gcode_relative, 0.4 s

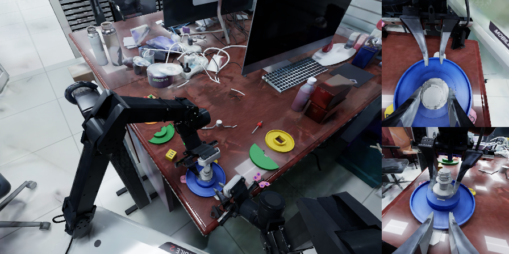R 256 -48 20, 41 87 -28, 91 -42 3, 25. L 287 14 32, -40 -58 -71, -83 56 1, 44. Camera -43 -61 654, 61 24 -75, 36 -93 0

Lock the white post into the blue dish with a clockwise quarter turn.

T1 G91 G1 X0.0 Y0.0 Z0.0 A0.0 B0.0 C0.0 S24.3
T2 G91 G1 X0.6 Y-0.6 Z0.6 A0.1 B-0.1 C-7.6 S0.0
